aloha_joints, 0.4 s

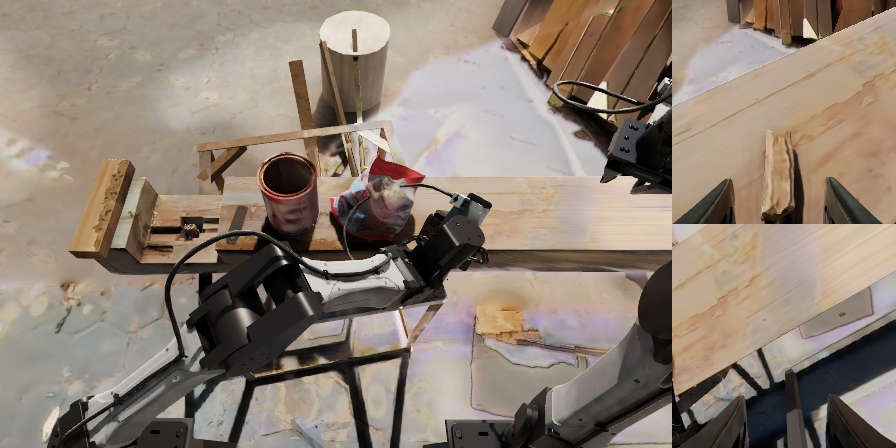R joints -23 106 107 -80 1 6, 351 -454 211, 16 -10 -98, -50 -87 0, 41. L joints -62 150 108 15 -25 -12, 376 -263 42, 75 -52 -41, -57 -82 -1, 44. Camera -10 -30 703, 50 1 -87, 0 -100 -1
[-1.086, 2.623, 1.889, 0.257, -0.428, -0.207, 0.45, -0.408, 1.853, 1.859, -1.390, 0.022, 0.113, 0.42]

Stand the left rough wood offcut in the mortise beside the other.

[-1.082, 2.695, 1.967, 0.233, -0.434, -0.205, 0.46, -0.408, 1.853, 1.860, -1.390, 0.022, 0.113, 0.43]
